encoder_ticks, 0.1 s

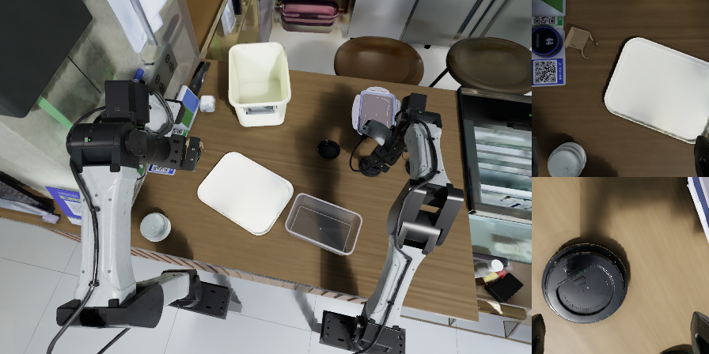R joints -3 136 122 -63 -7 -66, 515 -234 68, 22 11 -97, 88 -45 15, 91. L joints 13 76 99 -84 5 11, 273 277 320, 49 1 -87, 1 -100 -1, 98. Camera -11 -10 873, 42 13 -90, 22 -98 -4
2018,3598,3431,1331,1970,1301,91,2195,2917,3172,1094,2110,2171,98

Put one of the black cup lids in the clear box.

2011,3563,3389,1319,1940,1369,92,2195,2917,3172,1094,2110,2171,98
